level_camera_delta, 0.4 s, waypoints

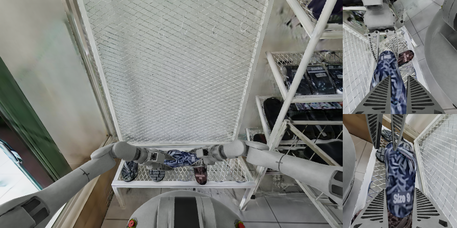R 98 673 588, -56 69 46, -1 -56 83, 70. L -19 647 531, 66 68 32, -17 55 -82, 40. Base. Camera 814, -2 51 86, 100 4 0

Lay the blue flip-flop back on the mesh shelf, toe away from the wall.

R502476486502495498460 L506497499502503501501 B500500500
